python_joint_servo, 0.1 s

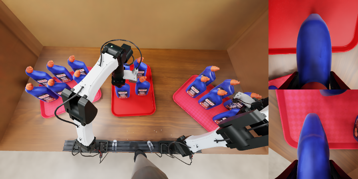R joints -62 108 106 -90 1 -104, 163 -547 196, -2 4 -100, 67 -74 -4, 36. L joints -26 115 115 -92 -1 62, 328 86 196, -3 2 -100, -100 -6 3, 38. Camera 5 6 811, 42 -1 -91, 1 -100 1
right.servo_j([-1.077, 1.880, 1.842, -1.568, 0.016, -1.814])
right.gripper.move(0.036)
left.servo_j([-0.446, 2.009, 2.008, -1.612, -0.012, 1.083])
left.gripper.move(0.038)

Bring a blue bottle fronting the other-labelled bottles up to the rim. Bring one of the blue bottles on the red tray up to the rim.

right.servo_j([-1.100, 1.750, 1.771, -1.557, 0.015, -1.846])
right.gripper.move(0.000)
left.servo_j([-0.510, 1.834, 1.860, -1.571, -0.010, 1.016])
left.gripper.move(0.000)
